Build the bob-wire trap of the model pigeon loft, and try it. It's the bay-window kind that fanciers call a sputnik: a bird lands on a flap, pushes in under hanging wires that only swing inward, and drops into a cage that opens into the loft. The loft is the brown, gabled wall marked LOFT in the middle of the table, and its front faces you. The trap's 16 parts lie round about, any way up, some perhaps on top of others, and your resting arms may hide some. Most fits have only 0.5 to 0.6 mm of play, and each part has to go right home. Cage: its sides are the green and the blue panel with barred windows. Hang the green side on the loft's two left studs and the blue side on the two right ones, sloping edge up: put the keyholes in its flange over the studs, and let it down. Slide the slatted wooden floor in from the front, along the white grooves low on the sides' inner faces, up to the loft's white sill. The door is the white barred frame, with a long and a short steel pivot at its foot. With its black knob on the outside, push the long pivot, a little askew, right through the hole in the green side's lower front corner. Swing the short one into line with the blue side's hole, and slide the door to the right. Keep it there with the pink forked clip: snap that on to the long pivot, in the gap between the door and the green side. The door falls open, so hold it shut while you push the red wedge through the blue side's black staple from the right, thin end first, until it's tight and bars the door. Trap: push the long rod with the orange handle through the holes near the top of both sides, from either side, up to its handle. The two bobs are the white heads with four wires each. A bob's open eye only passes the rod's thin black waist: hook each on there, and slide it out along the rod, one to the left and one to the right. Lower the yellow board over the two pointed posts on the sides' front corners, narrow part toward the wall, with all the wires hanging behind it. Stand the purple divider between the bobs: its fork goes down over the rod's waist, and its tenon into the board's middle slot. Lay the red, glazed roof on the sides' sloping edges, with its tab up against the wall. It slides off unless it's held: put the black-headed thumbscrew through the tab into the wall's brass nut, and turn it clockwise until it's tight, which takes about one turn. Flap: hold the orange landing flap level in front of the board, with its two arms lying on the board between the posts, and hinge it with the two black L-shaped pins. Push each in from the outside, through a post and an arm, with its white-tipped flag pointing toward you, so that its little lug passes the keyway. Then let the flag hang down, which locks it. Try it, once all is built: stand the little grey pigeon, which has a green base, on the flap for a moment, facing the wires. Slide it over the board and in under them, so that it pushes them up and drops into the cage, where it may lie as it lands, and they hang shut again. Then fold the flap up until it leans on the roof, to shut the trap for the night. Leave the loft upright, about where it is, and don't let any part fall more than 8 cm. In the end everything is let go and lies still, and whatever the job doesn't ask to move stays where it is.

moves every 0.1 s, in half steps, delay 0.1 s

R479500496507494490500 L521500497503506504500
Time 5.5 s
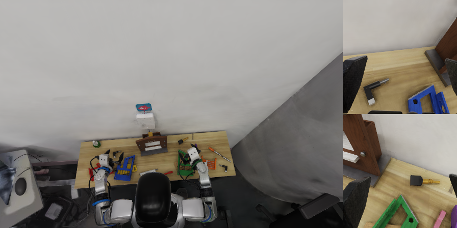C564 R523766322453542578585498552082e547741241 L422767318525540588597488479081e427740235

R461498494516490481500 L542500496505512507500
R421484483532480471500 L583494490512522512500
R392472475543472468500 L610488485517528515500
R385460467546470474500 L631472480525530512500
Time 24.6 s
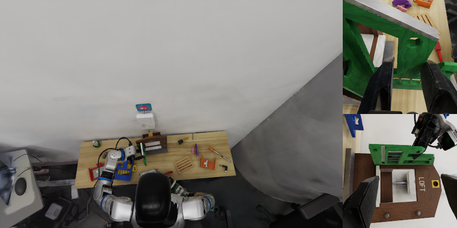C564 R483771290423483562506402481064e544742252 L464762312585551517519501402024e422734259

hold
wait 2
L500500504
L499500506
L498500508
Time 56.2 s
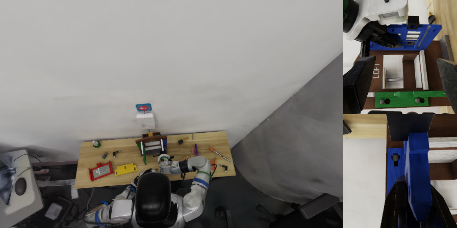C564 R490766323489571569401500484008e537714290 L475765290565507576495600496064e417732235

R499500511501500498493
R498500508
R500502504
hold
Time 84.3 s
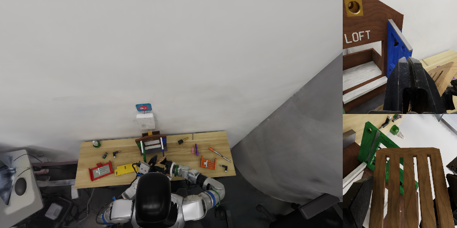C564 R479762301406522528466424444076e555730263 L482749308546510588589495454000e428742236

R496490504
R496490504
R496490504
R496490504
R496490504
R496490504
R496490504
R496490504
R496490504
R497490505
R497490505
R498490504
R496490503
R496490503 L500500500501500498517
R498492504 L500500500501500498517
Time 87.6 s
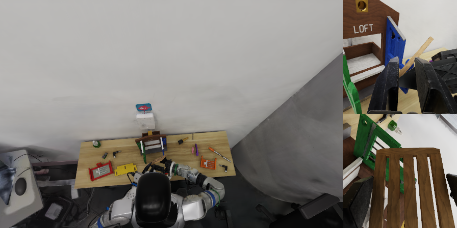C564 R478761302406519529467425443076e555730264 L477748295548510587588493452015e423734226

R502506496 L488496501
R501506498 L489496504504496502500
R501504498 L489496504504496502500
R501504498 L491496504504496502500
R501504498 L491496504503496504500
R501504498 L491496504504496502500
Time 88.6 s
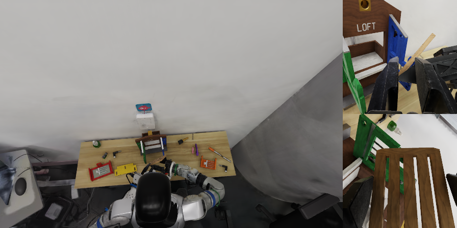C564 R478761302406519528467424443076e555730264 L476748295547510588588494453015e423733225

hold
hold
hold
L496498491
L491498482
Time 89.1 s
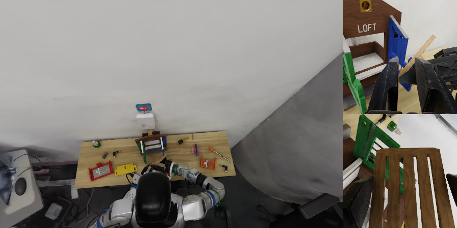C564 R478761302406520528467424443076e555730264 L475748294547510588588494453015e421731225

L476504481500512509529
L467506486501526516529
L455520491500538536517
L451532496500542554500
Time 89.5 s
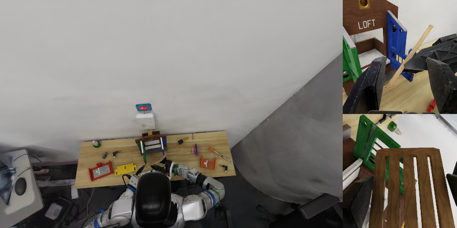C564 R478761302406520528467424443076e555730264 L471750291557516580581505441043e416725227

L462528501506544559500
L470522505510544556500
L481514506508534542500
L485510508508528533500
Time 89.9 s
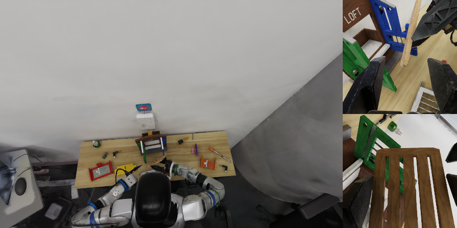C564 R478761302406520528467424444076e555730264 L466754291569534564556530423043e409716233

L490504506505514518500
L492502507504506511500
L493502505
L495500506
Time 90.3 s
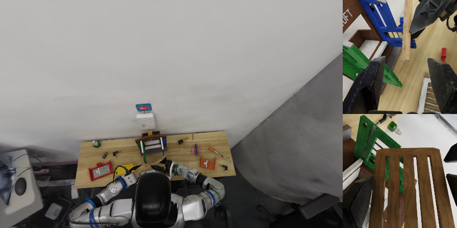C564 R478761302406520528467424444076e555730264 L465755291570538560549535420043e408713235

L495500506
L495500506
L495500506
L496500504
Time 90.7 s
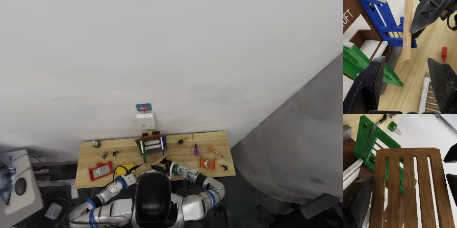C564 R478761302406520528467424444076e555730264 L465754291570539560548536420043e408713235

hold
hold
hold
hold
L513512506498498499476
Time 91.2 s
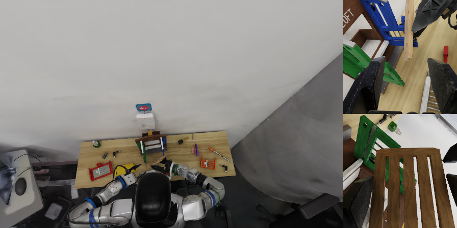C564 R478761302406520528467424444076e555730264 L465754292570539560548537421039e408715236

L523522512496498500476
L523524507496498500486
L520526501495500502500
L519520503
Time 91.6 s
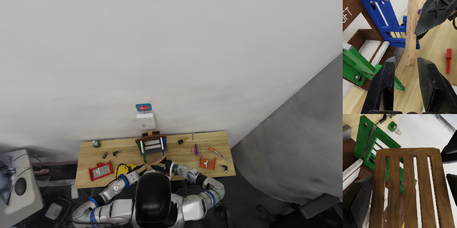C564 R478761302406520528467424444076e555730264 L468757294569539561550535421021e410719237

L519516507
L514512503
L513510502
L514510503
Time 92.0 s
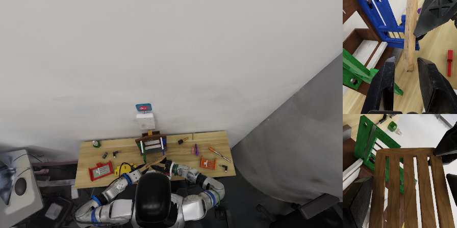C564 R478761302406520528467424444076e555730264 L470759296569539561550535421021e411722238

L515510505
L515510505
L514508503
L510506498
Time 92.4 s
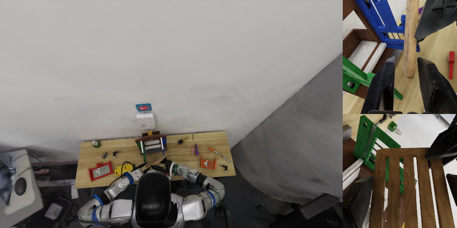C564 R478761302406520528467424444076e555730264 L472760297569539561550535421021e412725239

L506504496
L505502498500504500479
L505500498500504500479
L506498496500502500491
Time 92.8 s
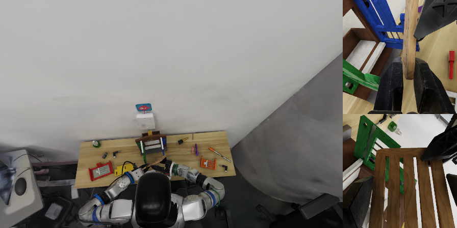C564 R478761302406520528467424444076e555730264 L472761298569540560549535420006e412725239

L506498496500502500495
L504498496500502500495
L504498496501502498495
L504498497
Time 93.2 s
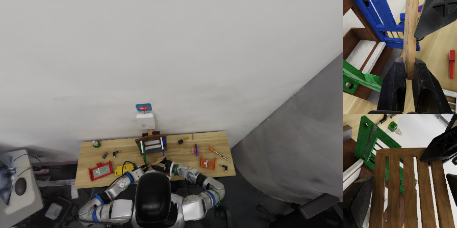C564 R478761302406520528467424444076e555730264 L472761298568540561549535421006e412725239

L504498497
L503498499
L503498499
L503498499
L503498499
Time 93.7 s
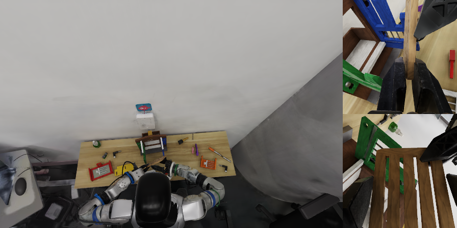C564 R478761301406520528467424444076e555730264 L472761297568540561549536421006e412725239

L503496499
L503498499
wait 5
R500498500502500501514
R500498500502500501506
R500498500500500500505
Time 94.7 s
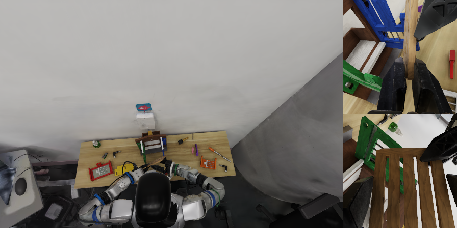C564 R478760301406518528468424443080e555730264 L474760296572538558548534419006e412725239

R502506501 L489506508500494504495
R504506502 L489506508499494506495
R502504501 L490506506500496504495
R513500497 L494502504
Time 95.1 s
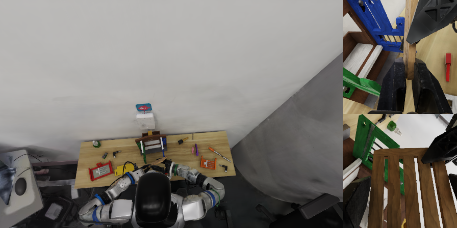C564 R478761301406519528467424443081e555730263 L473761297570540559549535420006e412726239

R522498495 L494502504
R524494492 L496500503
R519494494
R514492494
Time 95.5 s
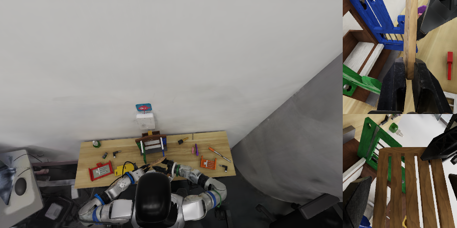C564 R482761300406521528466425443081e557728262 L473761297570540560549535420006e412725239

R513492495
R515492496
R515492496
R514494498
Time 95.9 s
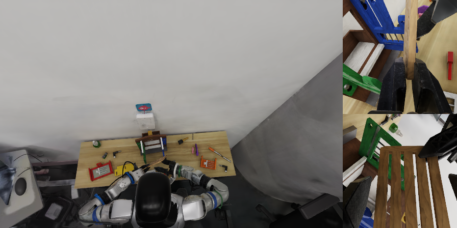C564 R484760299406521528466425443081e559727261 L473761297569540560549535420006e412725239

R509494500
R504496500
hold
hold
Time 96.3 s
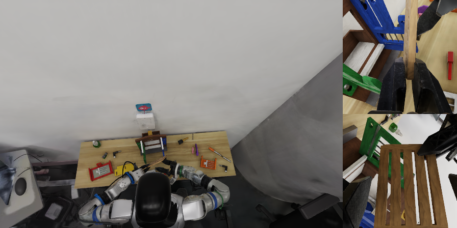C564 R485760299406521528467425443081e559726261 L473761297569540560549535420006e412725239

hold
hold
hold
hold
hold
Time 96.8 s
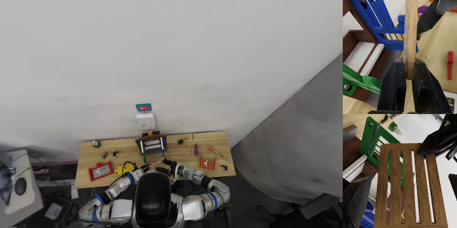C564 R485759299406520528467425443081e560726260 L473761297569540560549535420006e412725239

hold
R508498497 L499478506496502491495
R519496494 L497456514489504481495
R532482485511488496464 L504412520484510461495
R538470477521476490464 L513376524483516445495
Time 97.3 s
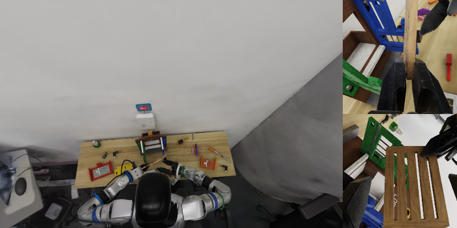C564 R490758298406521526467426441059e563720260 L472753299576535554549524416006e411723241

R559456462532456476477 L523358512476526432495
R571446446537440465495 L529356496472534426495
R573420447535432461500 L531382469462540428495
R560396452529428465500 L531408451455544433495
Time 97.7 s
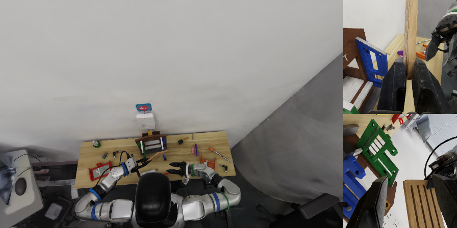C564 R501748291406534504476444420045e567707259 L476733299592510537537495407006e410720245

R525382468521446486500 L530448439449542450495
R496384476512462504500 L530472435448540461495
R484406488505480513500 L525492441456532476495
R484424496502488514500 L517496453466524483495
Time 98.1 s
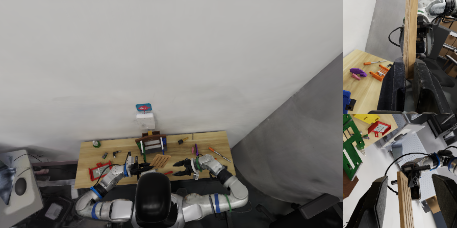C564 R503728286409537481500454411045e568694258 L481727289599494514511463408006e410721246

R492460503500496509500 L510496471480514490495
R497480505 L505496485489508495495
R503494508 L503496495495504497495
R503496508 L502498496
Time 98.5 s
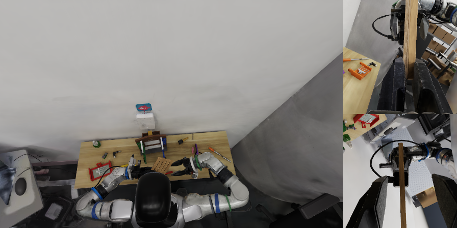C564 R501723285408533478504454412045e568692258 L482727286599491510505455411006e410721246

R504498511 L501496498
R504498511 L501496498
R503498508
R502500505
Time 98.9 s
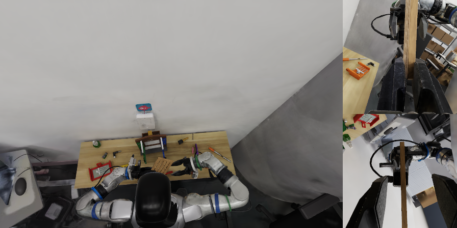C564 R502723286408534479504454411045e568692258 L483727286599491509504454411006e410721246

hold
hold
hold
hold
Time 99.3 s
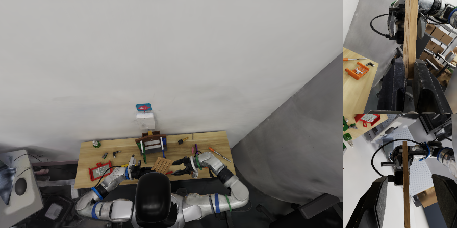C564 R502723286408534479503454411045e568692258 L483727285599491509504454411006e410721246

R486506497500500500472
R472510497500502500472
R465514494499502502484
R466514492
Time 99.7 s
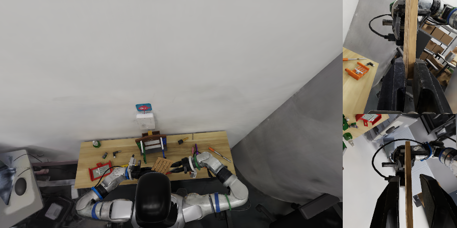C564 R498724286408533481502455411018e568694260 L483727285599491509504454411006e410721246

R477510493
R481510493
R483510494
R481510493
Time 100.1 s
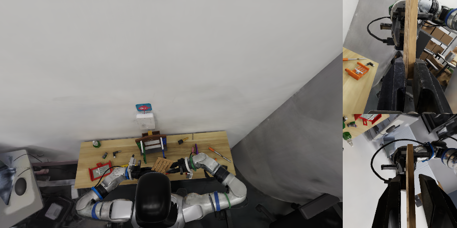C564 R494726286408533481502455411018e567697262 L483727285599491509504454411006e410721246

R487508494
R487506494
R486508493
R484508492
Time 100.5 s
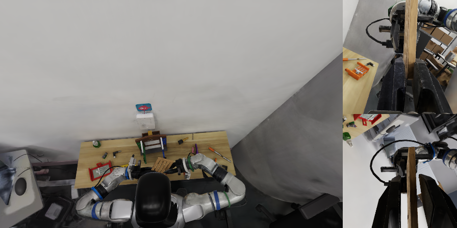C564 R492727285408533481502455411018e567698263 L483727285599491509504454411006e410721246

R486508493
R492504494
R496502494
R498502495498500499483
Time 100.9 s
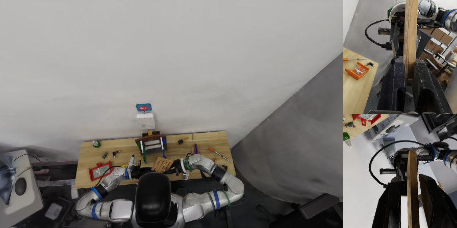C564 R490727285408533481502455411018e567700264 L483727285599491509504454411006e410721246

R500502496498500499483
R499502497498500499494
R499502497498500499495
R499502497498500499495
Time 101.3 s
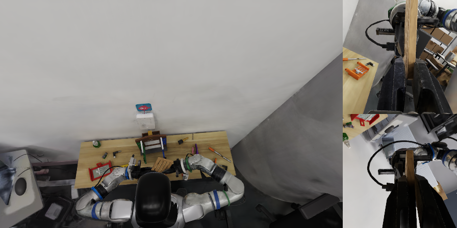C564 R490727285408533480503454411006e567699264 L483727285599491509503454411006e410721246

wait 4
L502500501503498499514
L502500501503498499512
L500500500502500501508
hold
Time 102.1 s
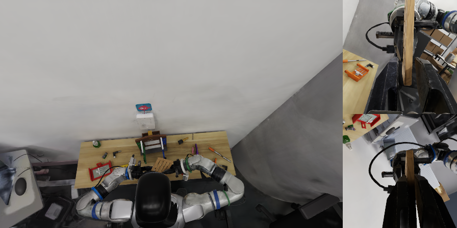C564 R490728284408534481501453412006e567699264 L483727286599490509504454411016e410721246

hold
hold
L485502499
L472504497
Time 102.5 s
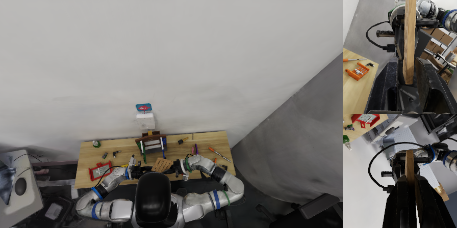C564 R490728284408533480502453412006e567699264 L482727285599491508503454411016e409720245

L464502500
L471498504
L477496506
L479496505
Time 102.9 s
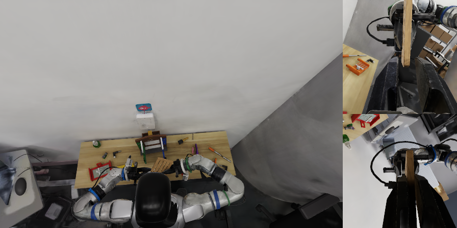C564 R490728284408533480502453412006e567699264 L478728284599491508503454411016e409718244

L479498505
L480498504
L479498505
L480498504
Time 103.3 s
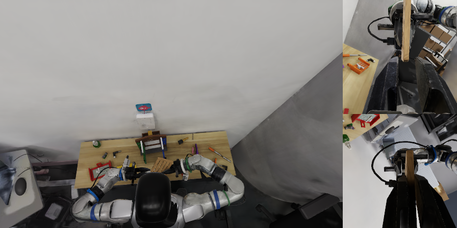C564 R490727284408533480502453412006e567699264 L475728284599491508503454411016e408717243

L484498505
L491498504
L495498506
L496498504
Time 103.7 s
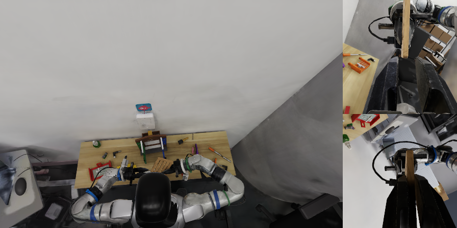C564 R490727284408533480502454411006e567699264 L473728284599491508503454411016e408716242

L496498504
L496496504
L497498505
hold
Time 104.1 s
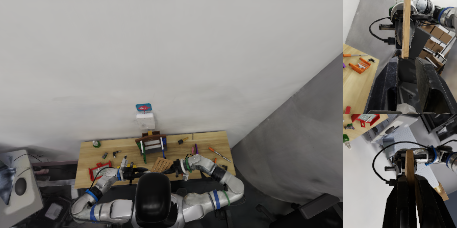C564 R490727284408533480502454411006e567699264 L473728284599491509503454411016e408716242

hold
hold
hold
R500504500489502508495 L493522505503484499540
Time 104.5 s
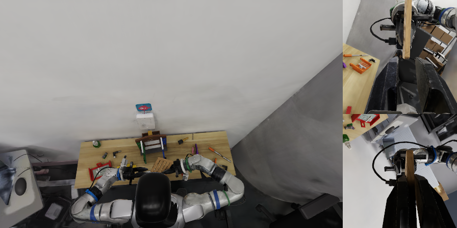C564 R490727284408533480502454411006e567700264 L473728285599491509504454411016e408717241

R500506500478502513495 L483544512506470501540
R500514500457508528495 L473580518505446512535
R500522500442512536495 L471602522504430520517
R503532504432520542495 L471614522497420528506
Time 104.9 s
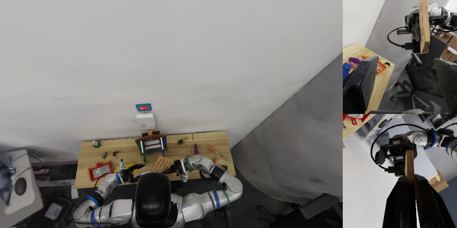C564 R490730284403515479507436423006e566706264 L468739288592493538531455417063e412721234

R504538509431524544495 L471616522495420533500
R507552508431532544495 L476610522488428534500
R508562511432538542495 L481604520484436532500
R506576505434544539495 L494586513483456525500
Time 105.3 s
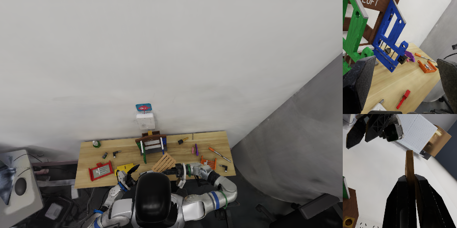C564 R491738286402482498517413453006e563719260 L462758293563511577574460445063e420729224

R505588503437548533495 L501572507485472522500
R497606496438552525495 L507544499489488513500
R489620490437554518495 L513522493493498505500
R476616486445544506495 L512510488
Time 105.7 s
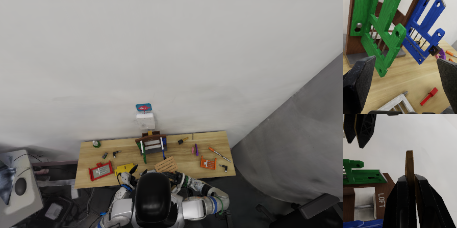C564 R490758287414471543524404484006e555734250 L461766295550521584584464459063e424733222

R472608484455534496495 L514506489
R463584484469520491495 L514504489
R463572484475512488495 L514504489
R461556485483504485495 L511502492
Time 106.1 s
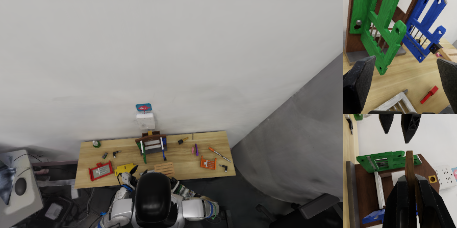C564 R486770288421483559518402495006e547741246 L462767294551522583584464459063e424733222

R458550486487500487495 L507500495
R455542491492496485495 L504500497
R451540496495494482495
R450530497500492482495
